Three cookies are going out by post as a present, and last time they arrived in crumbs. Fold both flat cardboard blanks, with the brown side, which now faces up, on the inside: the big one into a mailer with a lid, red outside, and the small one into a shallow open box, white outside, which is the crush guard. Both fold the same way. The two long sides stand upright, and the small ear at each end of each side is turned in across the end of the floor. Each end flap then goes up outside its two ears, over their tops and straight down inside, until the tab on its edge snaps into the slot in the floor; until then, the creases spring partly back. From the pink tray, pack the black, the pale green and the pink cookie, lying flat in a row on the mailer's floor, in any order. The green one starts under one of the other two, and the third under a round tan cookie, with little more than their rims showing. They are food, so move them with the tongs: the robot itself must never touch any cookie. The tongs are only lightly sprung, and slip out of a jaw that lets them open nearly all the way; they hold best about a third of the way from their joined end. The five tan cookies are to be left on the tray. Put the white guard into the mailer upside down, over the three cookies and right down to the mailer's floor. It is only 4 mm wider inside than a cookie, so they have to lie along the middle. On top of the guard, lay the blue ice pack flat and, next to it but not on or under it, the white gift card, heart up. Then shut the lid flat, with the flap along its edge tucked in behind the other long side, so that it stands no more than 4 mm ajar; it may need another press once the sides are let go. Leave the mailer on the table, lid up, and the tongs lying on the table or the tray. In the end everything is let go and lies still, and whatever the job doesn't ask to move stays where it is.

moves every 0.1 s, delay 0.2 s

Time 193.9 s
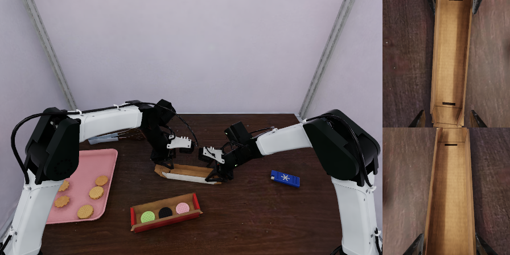C540 R515664375429571504508503600051 L484653381535593502491505401057

R508510508503504494500 L483520497496503509500
R509510508503504494500 L491514495498504507500
R509510508503504494500 L495511495499503505500
R508510508503504494500 L497511494499503505500
R508510508503504494500 L498512494498503504500
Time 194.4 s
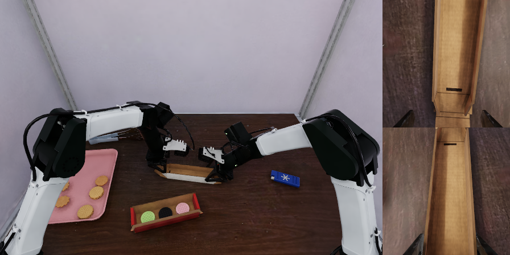C540 R515664376429571504509503600051 L477659383525597499491502400071

R508510508503504494500 L499514493498503504500
R508510508503504494500 L499513493498503504500
R509510508503504494500 L500509494498503503500
R509510508503504494500 L500506494499503502500
R509510508503504494500 L500505495499503501500
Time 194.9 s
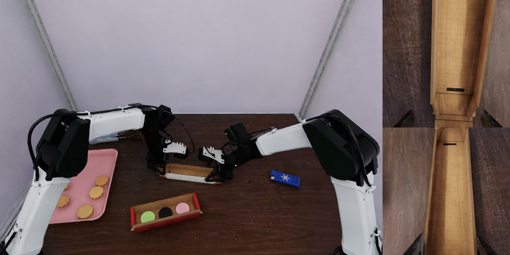C540 R515664376429571504509502600051 L476662383521598499491501400071

R509510508503504494500 L500504495499503501500
R509510507503504494500 L500503495499503501500
R509510508502504494500 L500503495498503501500
R509510507502504494500 L499503495498502501500
R509509507502504494500 L499503495
R509509507502504494500 L499502496
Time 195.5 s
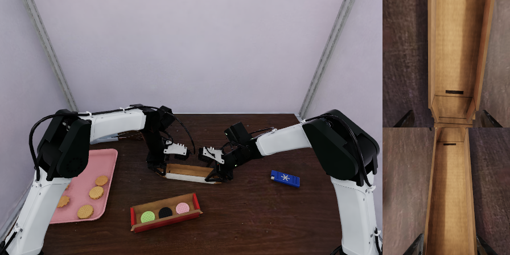C540 R515664376429570505509502600051 L476663383521598499490501401071

R509510507502504494500 L499501497
R509510507502504494500 L499501497
R509509507502504494500
R509509507502504494500
R509510507502504494500
R507509505502504494507
R505509503502504494507
R503508501502503494505
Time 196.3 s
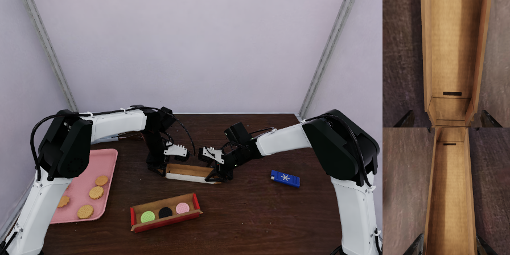C540 R515665376429571505509502600053 L476664382520598498489501401071

R500501502502502497500
R501501501501502497500
R502501501501502497500
R502501501501502498500
R502501501501502498500
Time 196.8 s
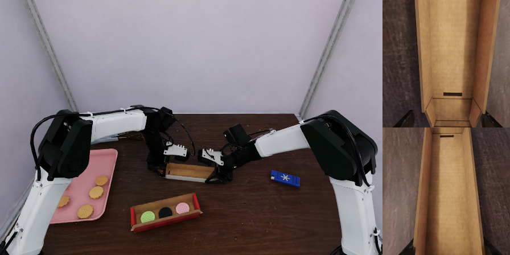C540 R515667376432573507510500599058 L476664382520598498489500401071

R502501501501502498500
R502501500501502498492
R502500500501501498492
R502501500501501497494
R503501501
R503501501501501497500
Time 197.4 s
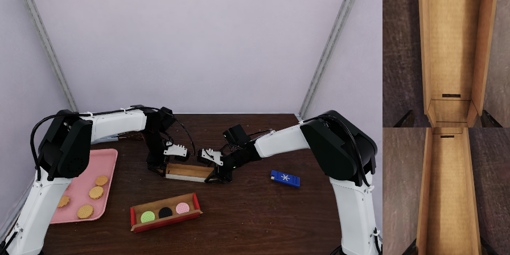C540 R515667376431572507511500599053 L476664382520598498489500401071

R504501501
R503501501
R503501501
R503500501
R503501501
R503501501
R503501501
R503501501
R503501501
R503501501
R503500501
R503501501 L496500499500501500500
R504501501 L492500498500502500500
R503501501 L492500498
R504501501501501497500 L495496499
R503500501 L499492503503502498480
R503501501 L500491504503502498480
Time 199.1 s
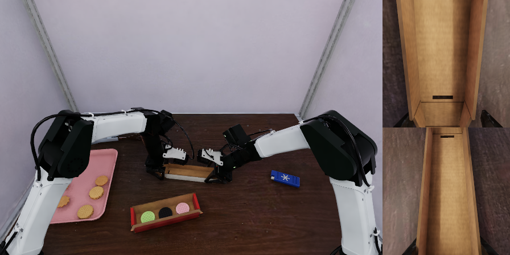C540 R515667376431572507511500599053 L475666380518598495488497401071

R503501501 L501491504503501498469
R504500501501501497500 L502490504503501498481
R504501501 L502490504503501498468
R504500501 L502490504503501498468
R504501501 L502490503503501498468
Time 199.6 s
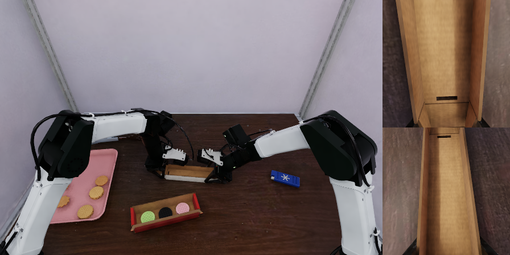C540 R515667376431572507511500599052 L475667380518598495487497401052

R504501501 L502490503503501498490
R504501501 L500484504503501498490
R504501501501501497500 L497478504503501498490
R504501501501501497500 L494471504501496496490
R504501501 L492462505499490494490
R504501501501501497500 L490460506496483492490
R504501501501501497500 L488461506494477490490
R505501501500501497500 L485467507492470489490
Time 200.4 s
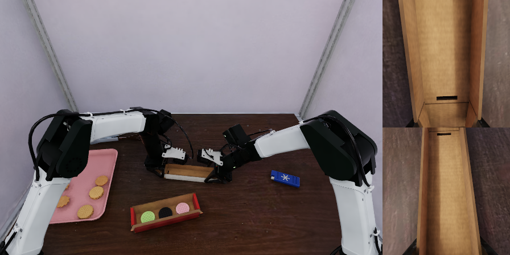C540 R515666376431572507511500599052 L474664380520598495488497401052

R505502500500502497500 L482473508490465489490
R506502500500502497500 L478478510489461490490
R507502501499502497500 L475482515489458491490
R509502502499503497500 L473485519489456492490
R508502501498503497500 L470487524490454494490
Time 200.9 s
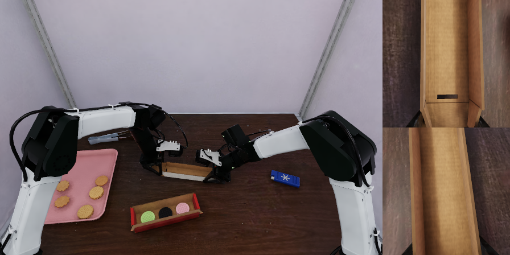C540 R513666376431572508509498600053 L473658376533593487502486401052

R507502500497503497500 L468489528491453495490
R507503498496503498500 L464492533491452497490
R507503496495502498500 L461497537492451499490
R507503494494502498500 L458502541491450501490
R506503491492501499500 L457509544492450503490
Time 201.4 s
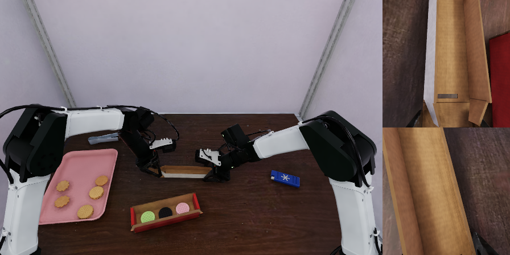C540 R513666378432572512510493599052 L473655371551584481523465409051

R505503489492500499500 L457515548494450505490
R505503488492499499500 L456522551493449508490
R504503486493498500500 L455523553496454512490
R502503484493496500500 L454524555499460516490
R501503483492496500500 L453525557501464520490
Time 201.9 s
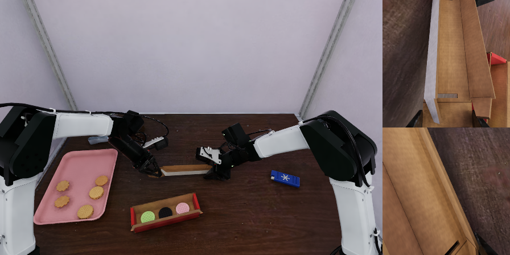C540 R515666380434573516515492599052 L473652368568571480536444425051

R501503482492495500500 L452527556503467522490
R501503481492495500500 L451530555503468523490
R501503481492495501500 L450530554504469524490
R501503481492495501500 L450531554504470524490
R500503481492494501500 L449532553504470524490
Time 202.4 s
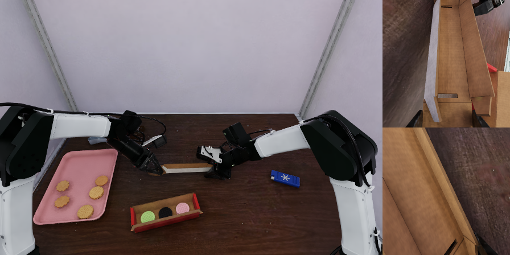C540 R515666381434573518517492598052 L474651368572567481539439431051

R500503480492494501500 L449532553504470524490
R500503480492494501500 L449532553504470525490
R500503480492494501500 L449532552504471525490
R500503480492494501500 L449533552504471525490
R500503480492494501500 L449533552504471525490
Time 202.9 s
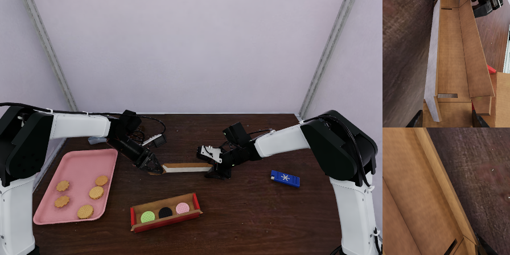C540 R516666382434573518517491598052 L474650369573566482539438431051

R500503480492494501500 L500500500500500500490
R500503480492494501500
R500503480492494501500 L498501502
R499502481493494501500 L496503504501498502490
R499502482494494501500 L496503505501498503490
R498502483494494501500 L496503505501498503490
R499499490494494501522 L495506506502503505490
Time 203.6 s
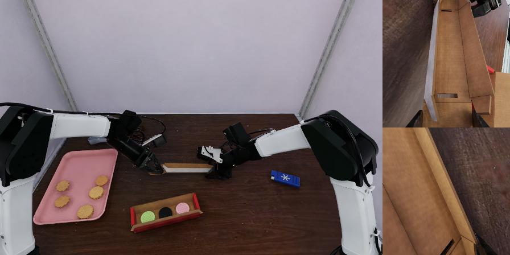C540 R516666381435574517517493598051 L475650368573565481538438431051

R501495498494494501522 L494508508503508508490
R500495498494494502515 L493510509505512511490
R496495498497494503500 L494512509506516512490
R489495496499493505500 L492515506507517513490
R485494495500493506500 L492517504508518515490
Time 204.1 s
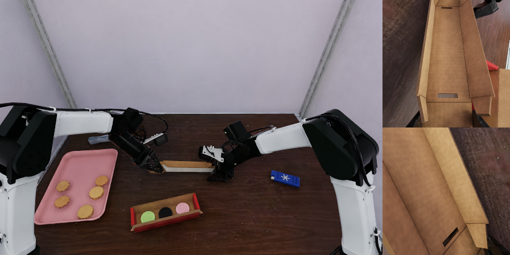C540 R518666380438577513518498598072 L474650370569569479536442427051

R483494495500493506508 L493518504509518515490
R483494496500493506508 L493518506510518515490
R482494496501493506520 L494517507511518514490
R480494496501492506515 L494517507511518513490
R479494495501492506510 L495517508512518513490
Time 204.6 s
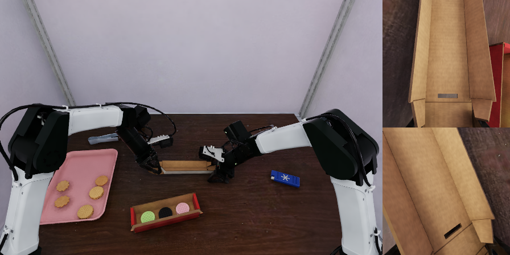C540 R519667380438578512518499598082 L472654373553581475529455416051

R478494495502492506500 L496516507512518512490
R476494495502492507500 L497516508513518512490
R475495494502492507500 L498516509513517511490
R474495494502492507500 L500515510513517510490
R474495494502492507500 L501514511513516508490
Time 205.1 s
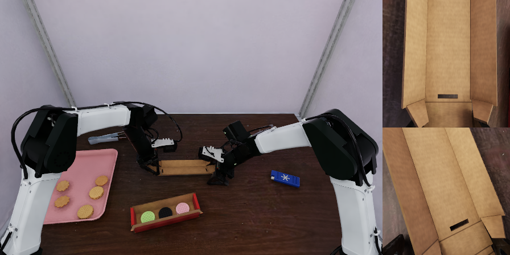C540 R518667379439578510517500599094 L470659377536591481518473406051

R476495496502493507500 L503511509510513505490
R477495497502493507500 L505510509509512504490
R477495497502493507500 L505510509508511504490
R477495497502494507500 L506510508507510503490
R478495497502494507500 L507511508507509503490
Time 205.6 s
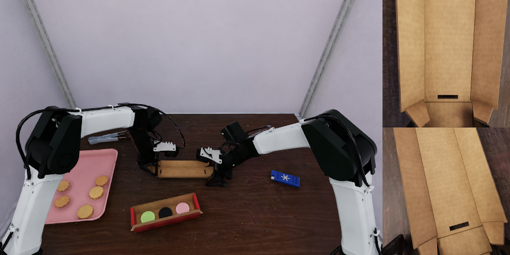C540 R517667377438578509515500599094 L468663379524596489507486401051

R479495498502494507500 L507510509508509502490
R479495499502494507500 L508509509508509502490
R479495499502494507500 L508510508507509502490
R479495499502494507500 L508509504505507501490
R480495499502494507500 L508509502502506500490
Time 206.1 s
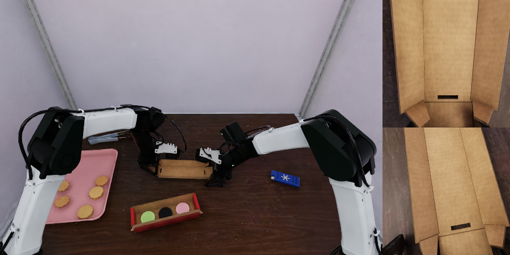C540 R516667377438578509515500599094 L468664382520598495502494400051

R479495499502494507500 L507509500501505499490
R481495499502494507500 L507509499500504499490
R484495498502495506500 L508508498500504498490
R486495498502495506500 L510507498499504497490
R486496498502495506500 L510507498499504497490
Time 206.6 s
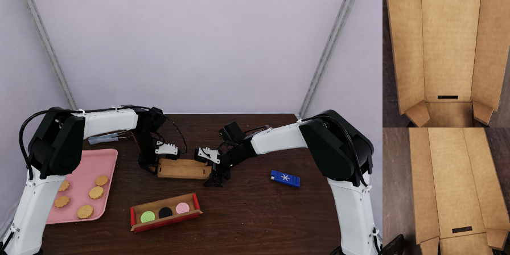C540 R515667377438578509514500599094 L467665383517599498500498400051

R486495497502495506500 L509505498499503497490
R486496497502495506500 L509502498499503497490
R487496498502495505500 L509502498499503497490
R499489499502495505500 L508502498499502497490
R511483500502495505500 L508502498499502498490
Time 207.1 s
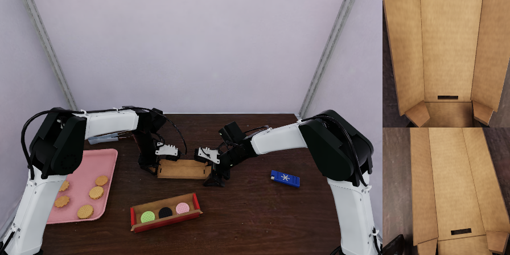C540 R514667377437577509514500599094 L467666383517599497499498400051

R516478501502496505500 L508502498499502498490
R520472502502496505500 L508502498
R516471505499496505500 L506502498
R510469511497497506500 L501502499
R503468516496497507500 L496502500
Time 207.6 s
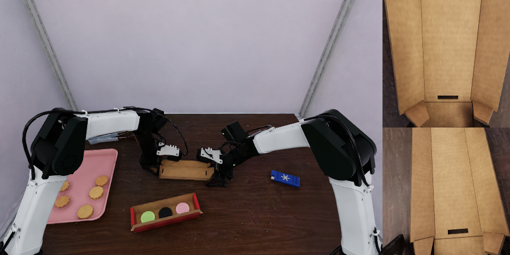C540 R517666377438578506512502599094 L470666383520598497495498400051

R498467520495497508500 L495501500
R495471520495496509500 L494502500
R495477517493496508500 L494501500500498502490
R494479514493496508500 L494503500
R491478514494497508500 L494504500
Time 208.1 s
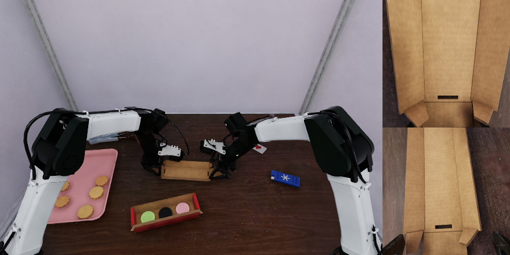C540 R520662381438578498513512598094 L471666383521598497495498400051

R487479512494497509500 L494504500
R485480510493497509500 L494504500
R483482508493497509500 L494504500
R483483505493498509500 L495504500
R484483503494498509500 L495504500
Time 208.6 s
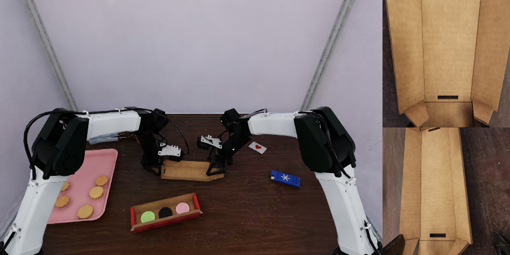C540 R517662383437577488511524596094 L471666383521598497495498400051

R488481504496499509500 L495504499
R487481505496499509500 L495504500
R486483504496499509500 L495504499
R484484504495499509500 L495504500
R485485503495499508500 L495504500
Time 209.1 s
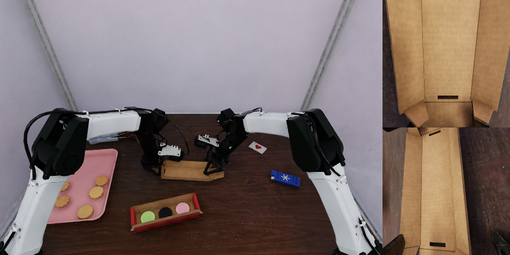C540 R514663384436575482510532594094 L471666383521598497495498400051

R487486502497499508500 L495504499
R490486501498499507500 L495504499
R492487500499499506500 L495504499
R492487501500499506500 L495504499
R492487501500499507500 L495504500
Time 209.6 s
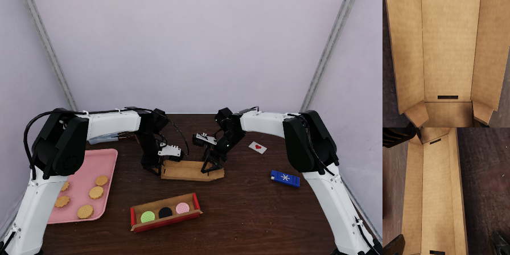C540 R512662385435573479510536593094 L471666383521598497495498400051

R492487502500499507500 L495504499
R493488502500499506500 L495504500
R494489504501499505500 L495504499
R496490504502500504500 L495504500
R498492504502500503500 L495504499
R500496503 L495504500
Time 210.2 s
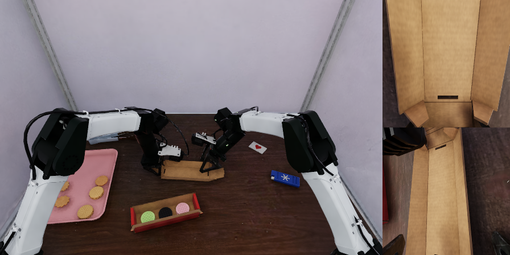C540 R510661384432570477508538592094 L471666383521598497495498400051

R500497503 L495504500
R501497503 L495504500
R501497503 L495504499
R501498502 L495504499
R502498501 L495504499
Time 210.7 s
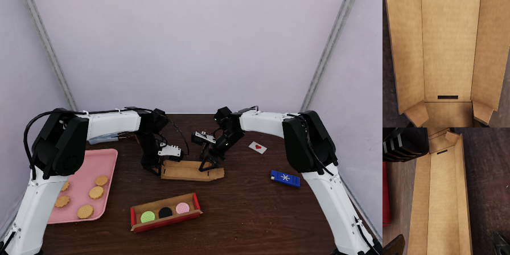C540 R510660384431569477507538592094 L471666383521598497495498400051

R502498500 L495504499
R502498499 L495504499
R501499499 L495504499
R501498499 L495504500
R501497500 L495504500
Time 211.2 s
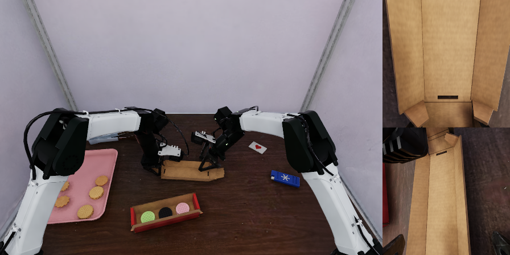C540 R510660385431569477507538592094 L471666383521598497495498400051

R501497500 L495504500
R501497500 L495504499
R500497500 L495504499
R500497500 L495504499
R500498500 L495504499
L495504499
L495504500
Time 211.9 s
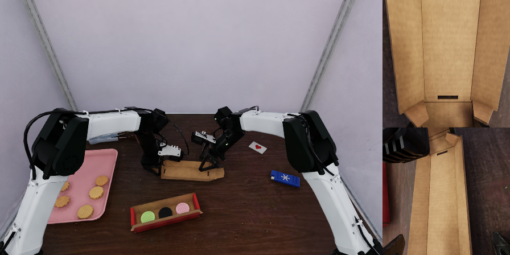C540 R510660384431569477507537592094 L471666383521598497495498400051

L495504500
L495504500
R504502495 L495504500
R507502490500502499500 L495504499
R506502487 L495504499
R501498489 L495504499
R497496495504501501500 L495504499
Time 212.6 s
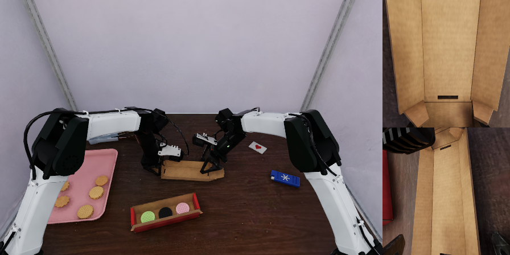C540 R512661381432569476507539592094 L471666383521598497495498400051

R496498495505501501500 L495504500
R495501495508500500500 L495504499
R495503495511501499500 L495504499
R494502498513501499500 L495504499
R494503499514501498500 L495504500
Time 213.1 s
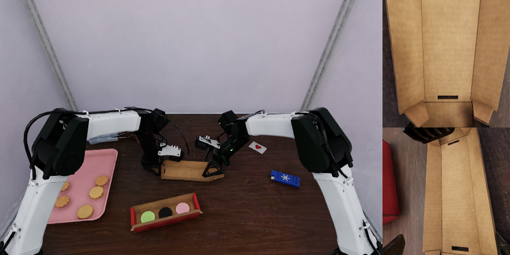C540 R513660378431569480508535593094 L471666383521598497494498400051

R494504500514500498500 L495504499499498502490
R494506500514500498500 L495504499
R494508500514500499500 L496504499
R494508500514500499500 L496504499
R494508500514500499500 L496504499
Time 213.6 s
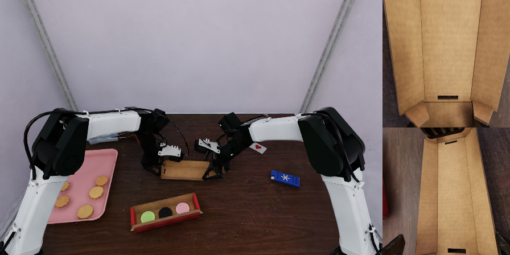C540 R513660377432573492510519598094 L471666383521598496494498400051

R494508501513499499500 L496504499499498502490
R494508501511499499500 L496504499500498502490
R494508502510499499500 L496504499499498502490
R494506501508499500500 L495504499499498502490
R494503501506498500500 L495504500499498502490
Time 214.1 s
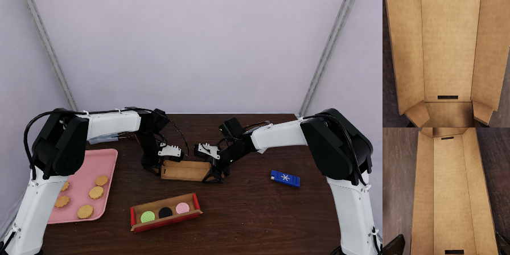C540 R513663377433575503511506599094 L471666383521598496494498400051

R494501501504498500500 L496504499499498502490
R494500501504498500500 L496504499499498502490
R494500501503498500500 L496504499499498502490
R494500501503498500500 L496504499499498502490
R495500501503498500500 L496504499499498502490
